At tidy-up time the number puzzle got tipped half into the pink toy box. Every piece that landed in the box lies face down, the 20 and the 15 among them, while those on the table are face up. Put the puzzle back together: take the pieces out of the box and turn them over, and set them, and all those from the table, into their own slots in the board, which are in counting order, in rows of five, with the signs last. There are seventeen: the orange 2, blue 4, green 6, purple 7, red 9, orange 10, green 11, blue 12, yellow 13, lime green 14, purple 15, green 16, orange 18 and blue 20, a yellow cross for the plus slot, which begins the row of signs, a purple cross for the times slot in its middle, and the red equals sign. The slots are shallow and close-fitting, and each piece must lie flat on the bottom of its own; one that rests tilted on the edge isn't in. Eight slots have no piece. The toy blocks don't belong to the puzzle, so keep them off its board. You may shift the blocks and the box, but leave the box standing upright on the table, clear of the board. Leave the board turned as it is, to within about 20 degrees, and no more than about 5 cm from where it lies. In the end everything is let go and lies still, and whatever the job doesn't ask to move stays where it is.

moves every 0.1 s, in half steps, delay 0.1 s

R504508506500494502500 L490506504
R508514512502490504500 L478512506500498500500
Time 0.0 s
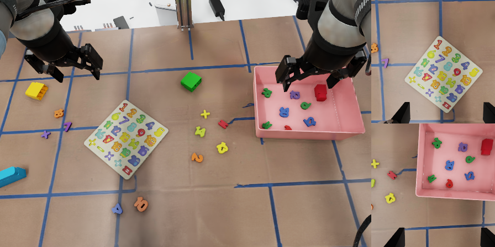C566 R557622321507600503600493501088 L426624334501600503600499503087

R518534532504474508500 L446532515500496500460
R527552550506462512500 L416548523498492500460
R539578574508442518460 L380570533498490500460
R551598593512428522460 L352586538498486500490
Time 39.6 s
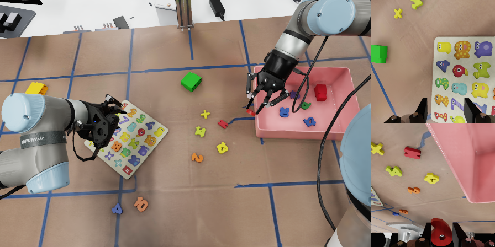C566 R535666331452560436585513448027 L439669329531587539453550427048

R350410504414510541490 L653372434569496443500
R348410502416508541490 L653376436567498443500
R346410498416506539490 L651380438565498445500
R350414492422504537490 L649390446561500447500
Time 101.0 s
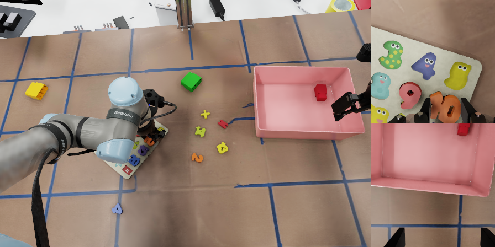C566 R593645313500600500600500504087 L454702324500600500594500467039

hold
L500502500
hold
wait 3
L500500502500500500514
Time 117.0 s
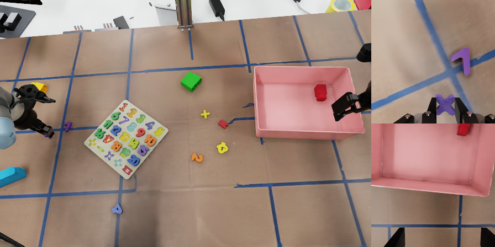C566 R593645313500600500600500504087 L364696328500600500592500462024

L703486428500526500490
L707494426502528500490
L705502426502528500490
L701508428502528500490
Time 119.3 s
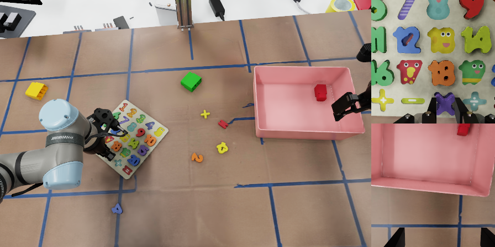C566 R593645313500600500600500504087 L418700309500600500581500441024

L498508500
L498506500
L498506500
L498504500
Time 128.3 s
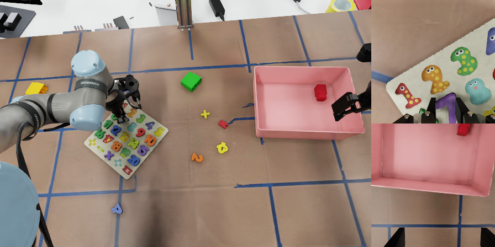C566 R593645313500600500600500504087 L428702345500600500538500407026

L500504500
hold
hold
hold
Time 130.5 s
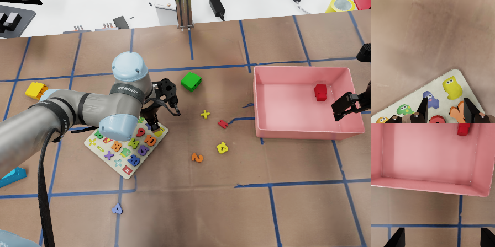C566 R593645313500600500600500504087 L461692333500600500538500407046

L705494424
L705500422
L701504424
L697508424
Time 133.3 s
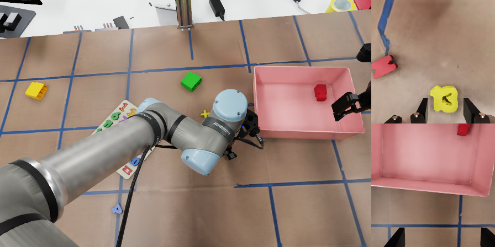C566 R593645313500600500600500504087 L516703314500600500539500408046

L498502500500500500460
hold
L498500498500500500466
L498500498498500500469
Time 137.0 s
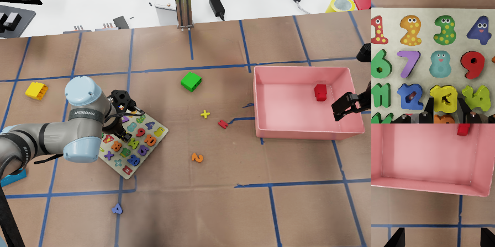C566 R593645313500600500600500504087 L429701325500600501581500442031

L498506500
L500504500
hold
L500502500
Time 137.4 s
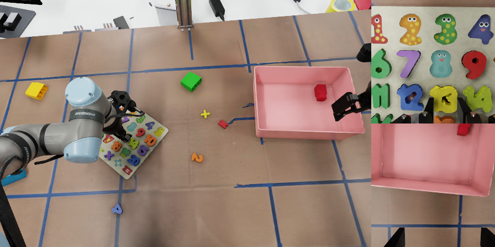C566 R593645313500600500600500504087 L429701325500600501581500442031

L500502500
L500502500
L500502500
hold
hold
hold
hold
L500502500
hold
hold
L500502500
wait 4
L500500500500500500514
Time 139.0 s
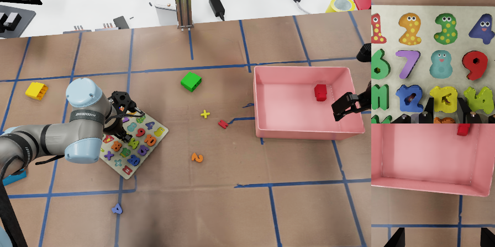C566 R593645313500600500600500504087 L429702325500600501581500442031

L500500500500500500507
L500500500500500500507
L500500500500500500507
L500486498500500500505
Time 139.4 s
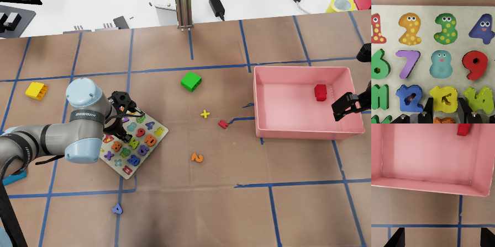C566 R593645313500600500600500504087 L429702325500600501581500442036

L500472498
L502452462500504500509
L505434428500508500509
L509436376500512500509
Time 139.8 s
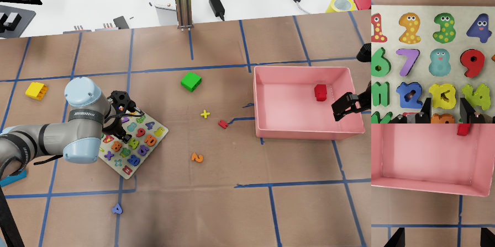C566 R593645313500600500600500504087 L429700324500600501581500442037

L512442332500516500509
L516456300500520500500
L519468280500522500500
L519482274500522500500
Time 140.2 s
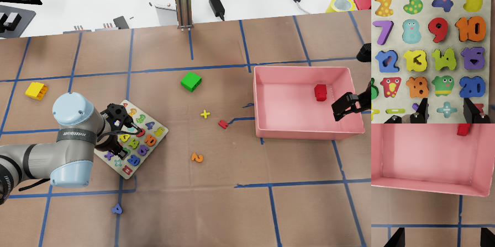C566 R593645313500600500600500504087 L430693306500600501578500437046

L519492272500522500500
L516506292500520500500
L514516314498518500500
L510524360498514500500
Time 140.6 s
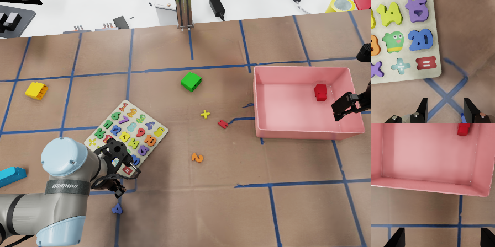C566 R593645313500600500600500504087 L432691279500600501572500430046

L507530400500510500500
L505524440500506500500
L502516466
L502508484
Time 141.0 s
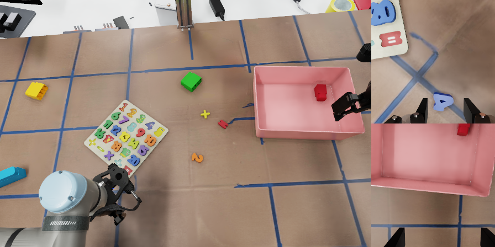C566 R593645313500600500600500504087 L433694266500600500569500427046

L502504492
hold
hold
hold
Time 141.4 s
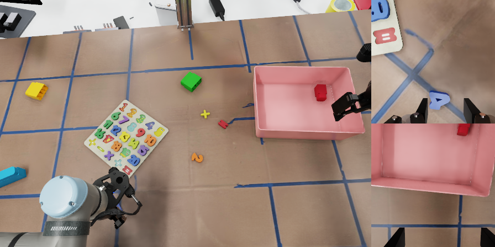C566 R593645313500600500600500504087 L433695264500600500568500427046

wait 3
L492518502
L484536502500498500500
L482550502
L482556502
L488546500
L492534500
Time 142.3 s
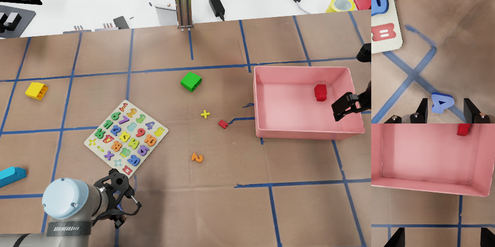C566 R593645313500600500600500504087 L432700264500600501568500427046

L494520500
L496512500
L498506500500498500460
L498502500500498500460
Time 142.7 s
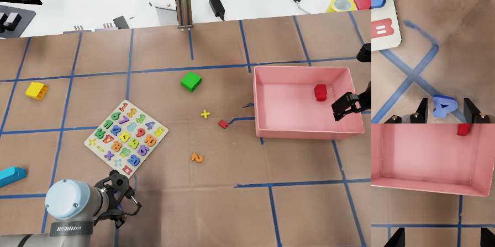C566 R593645313500600500600500504087 L431703264500600501568500427046

L500502500500498500460
L500500500
L500500500498498500466
L500500498498500500468
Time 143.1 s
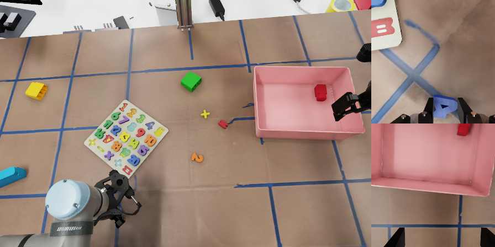C566 R593645313500600500600500504087 L431703264500600501569500428032

L500500498498500500468
L500500498500500500468
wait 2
L500486500
L500474502
L504464536498494500490
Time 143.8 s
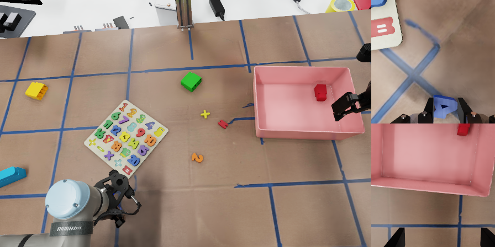C566 R593645313500600500600500504087 L431703264500600500569500428032

L505456572500488500490
L511456624500478500490
L514460664500470500490
L520468694500460500490
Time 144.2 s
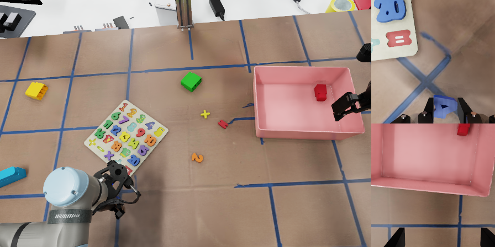C566 R593645313500600500600500504087 L431698272500600500573500431032

L524474712500454500490
L527480722500446500490
L531484726500442500490
L537490726500434500490
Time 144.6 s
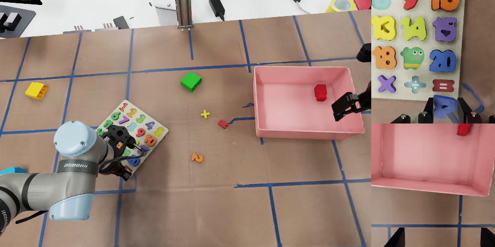C566 R593645313500600500600500504087 L434695296500600500584500446032

L543492727500426500490
L551496721500414502490
L558498715500402502490
L568504679500390502490
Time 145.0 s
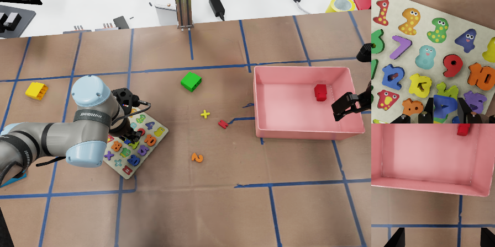C566 R593645313500600500600500504087 L438694324500600500597500474032

L574510645500382500490
L575520575500388500490
L572528517500396500490
L554532487500424500490
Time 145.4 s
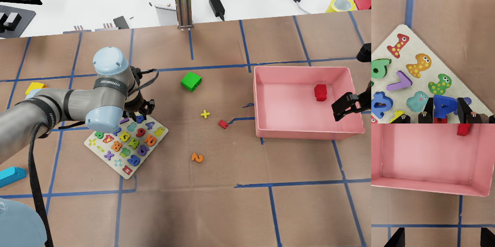C566 R593645313500600500600500504087 L446695342500600500598500521032

L538536474500448500490
L524528478500470500490
L514518486500484500490
L508510492500492500490
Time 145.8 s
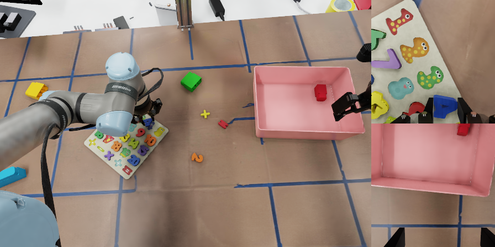C566 R593645313500600500600500504087 L451699340500600500589500546032

L504504496
L504500498
L502500498
hold
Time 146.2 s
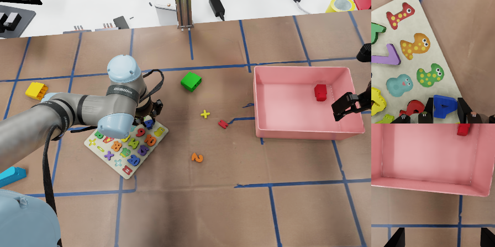C566 R593645313500600500600500504087 L452700339500600500588500548032

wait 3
L502500498
L502502494
L502506494
L502508496
L502506500
L500506500
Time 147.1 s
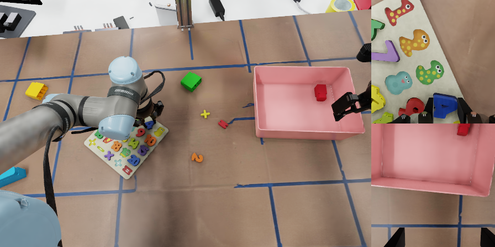C566 R593645313500600500600500504087 L453701338500600500588500548032

L500506500
L500506500
L500506500
L500504500
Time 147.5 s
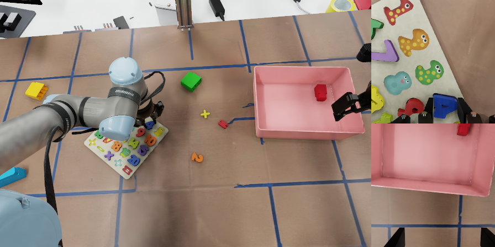C566 R593645313500600500600500504087 L453702338500600500588500548032

L500504500
L500504502
L500504502
L500504502
L500504502
L500504500
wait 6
L500502500
L500500502
hold
L498500502500498500490
L498502500
hold
L498500498500500500490
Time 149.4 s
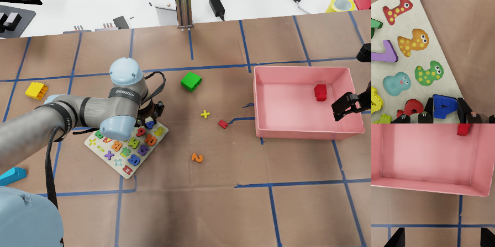C566 R593645313500600500600500504087 L453702339500600500588500548032

L500500496500504500490
hold
hold
L498498498500500500490
L498498498500496500490
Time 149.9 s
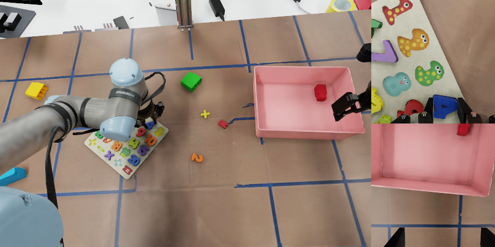C566 R593645313500600500600500504087 L453703338500600500588500547032

L498500500
hold
L500500502500500500490
hold
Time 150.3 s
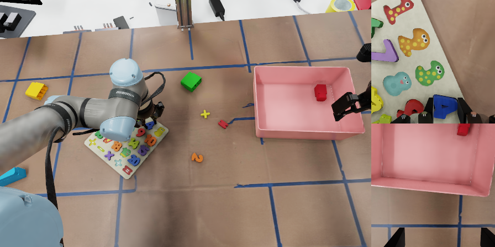C566 R593645313500600500600500504087 L453703338500600500588500548032

hold
hold
hold
hold
L500500502500500500514
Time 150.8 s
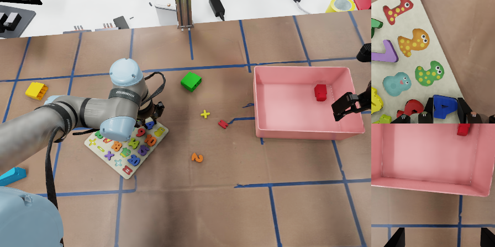C566 R593645313500600500600500504087 L453703338500600500588500548032

L500500502500500500507
L500500502500500500507
L500500500500500500507
L500488500500500500505
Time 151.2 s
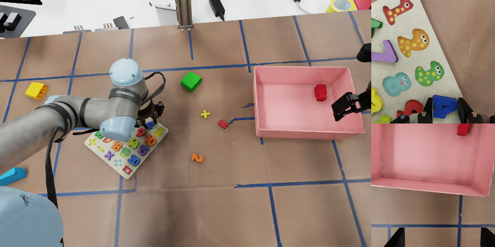C566 R593645313500600500600500504087 L453703338500600500588500548037

L500474500
L528456500500496500500
L556438501500492500500
L606438499500484500500
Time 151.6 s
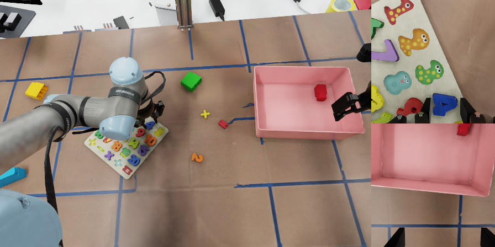C566 R593645313500600500600500504087 L454701338500600500587500548038

L646442498500478500500
L678452496500472500500
L698464496500470500500
L708478492500468500500
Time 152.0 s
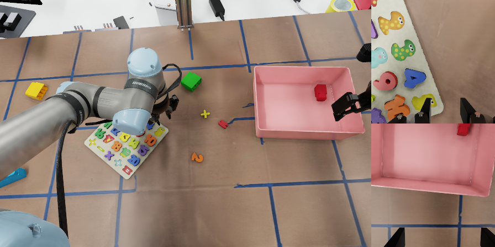C566 R593645313500600500600500504087 L469694338500600500583500556038

L714486492500468500500
L712494492500468500500
L710500492500468500500
L686508492500470500500
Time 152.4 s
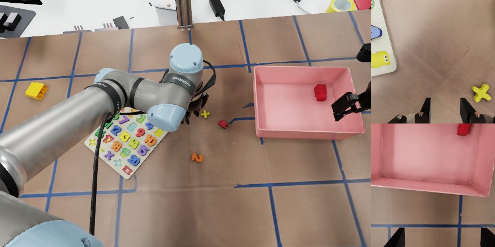C566 R593645313500600500600500504087 L494692338500600500575500566038

L664516494500474500500
L622522493500480500500
L586526495500488500500
L552522497500492500500
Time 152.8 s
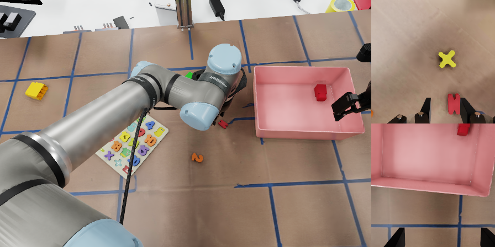C566 R593645313500600500600500504087 L514693337500600500567500574038

L530516498
L516510498
L508504500
L504502500
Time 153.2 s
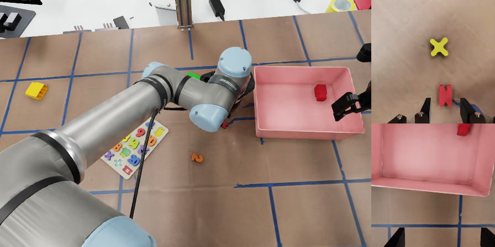C566 R593645313500600500600500504087 L519696337500600500565500576038

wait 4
L500516502
L498532502500498500500
L498544502
L498552500
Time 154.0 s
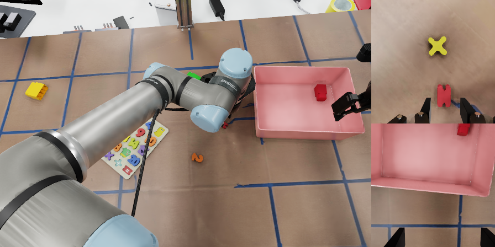C566 R593645313500600500600500504087 L520697337500600500565500576038

L496544500
L496534500
L496522500
L496512500
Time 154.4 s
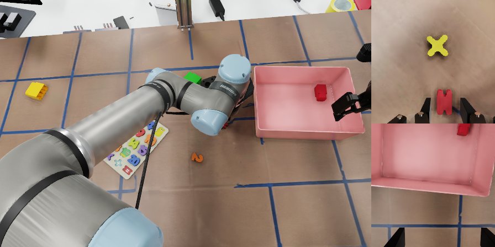C566 R593645313500600500600500504087 L520702337500600500565500576038

L496506500500498500461
L496504500500498500461
L498502500500498500461
hold
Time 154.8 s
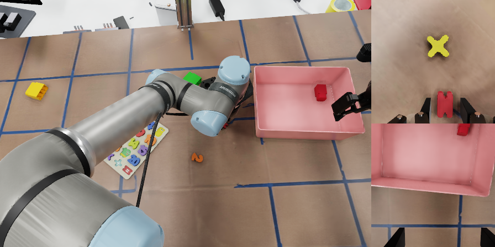C566 R593645313500600500600500504087 L519703337500600500564500577038

L500500500500500500474
L500500500500500500481
L500500500500500500481
L500486498500500500481
L498474498
L474460486
